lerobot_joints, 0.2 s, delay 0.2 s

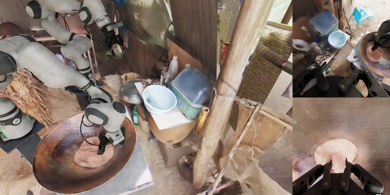R joints 18 41 1 -102 -8 119 -8, 515 -144 116, -35 -23 -91, 52 -85 2, 47. L joints 4 -59 0 -162 -3 131 9, 371 306 499, 47 -1 -88, -7 -100 -3, 89. Camera 993 -462 907, -37 68 -63, 88 48 0
{"right_j1.pos": 18.0, "right_j2.pos": 41.1, "right_j3.pos": 0.6, "right_j4.pos": -102.0, "right_j5.pos": -7.9, "right_j6.pos": 119.0, "right_j7.pos": -8.2, "right_grip.pos": 53, "left_j1.pos": 4.0, "left_j2.pos": -58.7, "left_j3.pos": 0.5, "left_j4.pos": -162.3, "left_j5.pos": -2.7, "left_j6.pos": 131.3, "left_j7.pos": 9.3, "left_grip.pos": 100}

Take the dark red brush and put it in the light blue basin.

{"right_j1.pos": 16.7, "right_j2.pos": 34.8, "right_j3.pos": 0.4, "right_j4.pos": -99.3, "right_j5.pos": 1.2, "right_j6.pos": 108.9, "right_j7.pos": 1.8, "right_grip.pos": 8, "left_j1.pos": -1.7, "left_j2.pos": -46.3, "left_j3.pos": -4.0, "left_j4.pos": -159.2, "left_j5.pos": -5.6, "left_j6.pos": 137.1, "left_j7.pos": 7.5, "left_grip.pos": 100}
